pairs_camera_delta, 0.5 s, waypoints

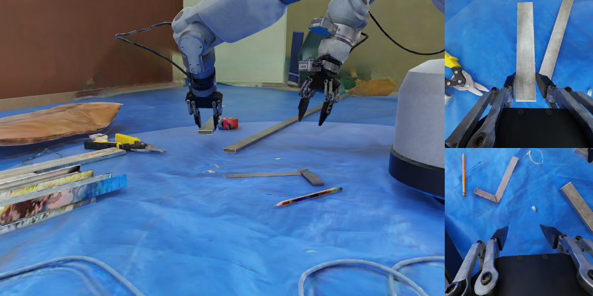R 223 -70 1019, -32 95 1, -54 -19 82, 70. L -39 -57 1088, 6 67 74, 99 3 -10, 38. Camera 266, 0 -97 -23

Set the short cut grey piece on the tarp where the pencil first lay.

R: position x=+0 y=+0 z=+0 rotation rx=+0.1 ry=+0.0 rz=+0.1 grip=-1 | L: position x=+21 y=-13 z=+87 rotation rx=+0.2 ry=+5.5 rz=+1.3 grip=-38
